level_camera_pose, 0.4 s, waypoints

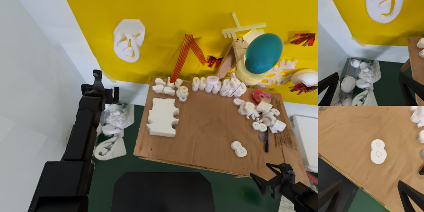R 426 645 59, -31 67 67, 91 0 42, 88. L -246 518 390, -8 54 84, 99 15 0, 99. Base. Camera 735, 0 87 50, 100 0 0
R607661265469567567591500542088 L439630347492554584599515500099 B500500500

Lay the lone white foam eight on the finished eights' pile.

B520500503
